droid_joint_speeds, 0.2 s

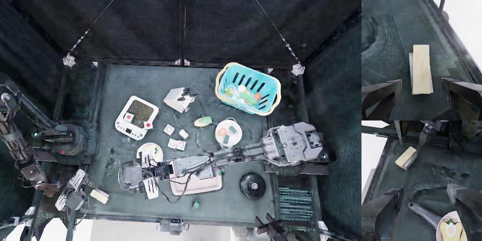R joints 13 24 -9 -3 19 3, -146 162 205, -18 80 -57, 97 23 1, 52. L joints -83 -17 65 53 33 -99, -216 348 55, -23 -48 -85, -89 45 -1, 52. Camera -141 -20 935, 28 2 -96, 5 -100 0

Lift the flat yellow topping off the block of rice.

[0.00, 0.00, 0.00, 0.00, 0.00, 0.00, 0.00, 0.02, 0.16, 0.00, 0.20, -0.10, -0.22, 0.00]
